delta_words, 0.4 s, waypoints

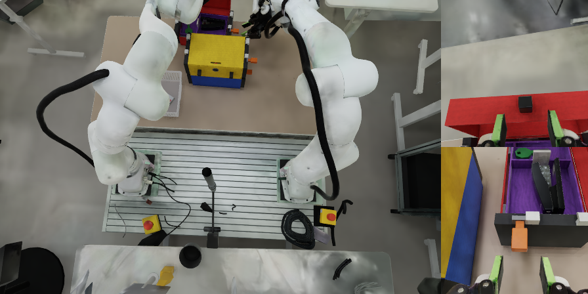R 108 1044 793, -77 64 9, 13 1 99, 40. L -72 905 931, 10 69 71, 99 0 -13, 44. Camera 1164, 0 98 22, 100 0 0

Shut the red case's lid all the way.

R left 16 down 4 tipaway 0 close 1 L right 2 down 15 away 16 tipaway 0 close 1
